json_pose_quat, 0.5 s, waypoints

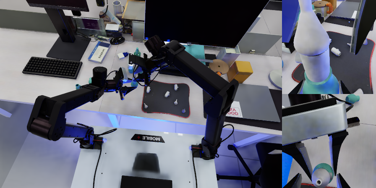R 280 82 219, -6 66 -75, 100 9 0, 41. L 279 92 149, 30 -92 -26, -95 -31 0, 38. Camera -156 32 819, 49 2 -87, 7 -100 1
{"right": {"position": [0.280, 0.082, 0.219], "rotation": [0.261, -0.633, -0.690, -0.236], "gripper": 0.041}, "left": {"position": [0.279, 0.092, 0.149], "rotation": [0.355, 0.644, -0.466, 0.492], "gripper": 0.038}}

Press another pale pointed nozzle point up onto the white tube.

{"right": {"position": [0.285, 0.060, 0.241], "rotation": [0.244, -0.705, -0.625, -0.229]}, "left": {"position": [0.317, 0.115, 0.129], "rotation": [0.305, 0.689, -0.403, 0.519], "gripper": 0.000}}
